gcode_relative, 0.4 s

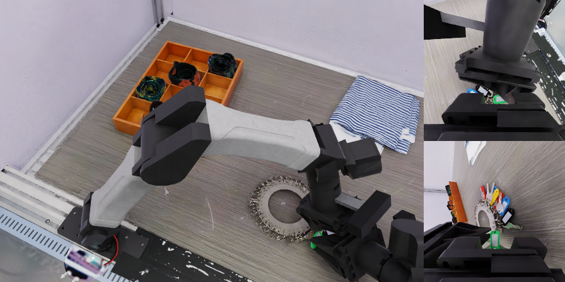R 155 -127 47, 47 59 -66, -33 -57 -75, 18. L 198 -114 46, -23 -45 -86, -91 42 3, 14. Camera -126 -3 719, 53 22 -82, 40 -92 1

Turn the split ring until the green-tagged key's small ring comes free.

T1 G91 G1 X-2.4 Y-4.5 Z-3.2 A0.0 B0.0 C0.2 S0.0
T2 G91 G1 X0.5 Y-2.5 Z1.4 A0.0 B0.0 C0.0 S13.9
